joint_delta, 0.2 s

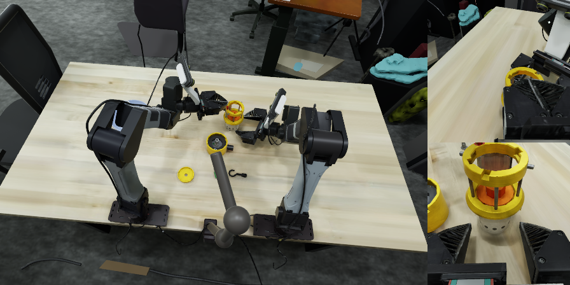R joints -2 115 47 21 -63 -46, 394 -93 45, 34 88 -33, 94 -35 4, 73. L joints -15 101 49 35 53 14, 395 -14 173, 35 -92 -18, -94 -35 0, 0. Camera -170 -8 846, 50 3 -87, 9 -100 2

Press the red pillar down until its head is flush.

R513513501521509533501
